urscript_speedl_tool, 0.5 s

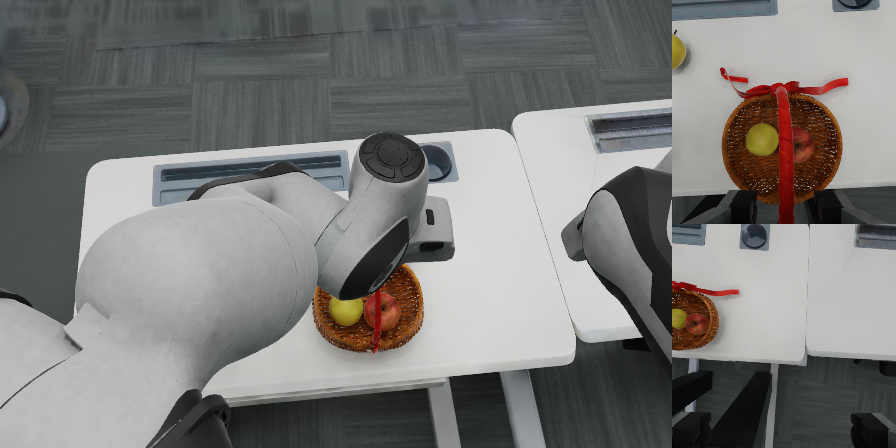R 343 645 291, 1 100 2, 99 -1 16, 78. L 58 821 346, 0 100 0, 100 0 4, 31. Camera 1056, 0 90 45, 100 0 0

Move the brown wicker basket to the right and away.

speedl(in_tool([0.000, 0.000, 0.000, 0.00, 0.00, 0.00]), a=5) # right
rq_move(0) # right
speedl(in_tool([0.002, 0.000, 0.033, 0.00, 0.00, 0.00]), a=5) # left
rq_move(150) # left
